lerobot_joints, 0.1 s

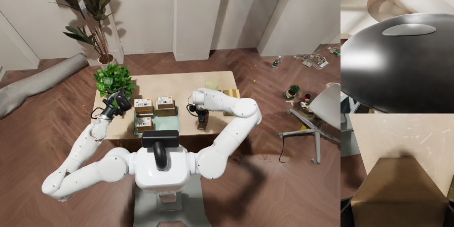R joints 21 -47 -46 -97 36 46 51, 409 -259 122, -3 -16 -99, 99 -12 -1, 74. L joints 140 -25 -120 -123 -8 -16 7, 442 267 345, 89 -46 7, -22 -54 -81, 50. Camera -199 -46 1256, 49 1 -87, 0 -100 -2
{"right_j1.pos": 21.1, "right_j2.pos": -46.6, "right_j3.pos": -46.5, "right_j4.pos": -96.7, "right_j5.pos": 36.2, "right_j6.pos": 46.2, "right_j7.pos": 51.0, "right_grip.pos": 90, "left_j1.pos": 140.1, "left_j2.pos": -24.6, "left_j3.pos": -120.3, "left_j4.pos": -122.8, "left_j5.pos": -7.6, "left_j6.pos": -15.7, "left_j7.pos": 6.9, "left_grip.pos": 62}

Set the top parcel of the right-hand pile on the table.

{"right_j1.pos": 21.1, "right_j2.pos": -46.6, "right_j3.pos": -46.5, "right_j4.pos": -96.7, "right_j5.pos": 36.2, "right_j6.pos": 46.1, "right_j7.pos": 51.0, "right_grip.pos": 41, "left_j1.pos": 140.1, "left_j2.pos": -24.5, "left_j3.pos": -120.3, "left_j4.pos": -122.8, "left_j5.pos": -7.6, "left_j6.pos": -15.7, "left_j7.pos": 6.9, "left_grip.pos": 6}
